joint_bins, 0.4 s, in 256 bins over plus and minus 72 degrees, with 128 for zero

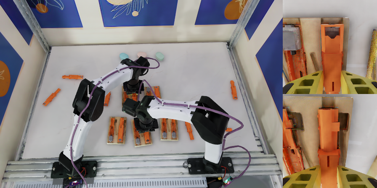R joints 60 106 72 -56 1 53, 165 -21 40, 1 0 -100, 13 -99 0, 18. L joints -37 131 111 -65 -3 -38, 374 33 40, 9 0 -100, 3 -100 0, 18. Camera -178 -4 954, 51 0 -86, -3 -100 -2

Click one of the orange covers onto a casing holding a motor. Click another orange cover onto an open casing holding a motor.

128 128 128 128 128 128 9 128 128 129 127 128 128 13
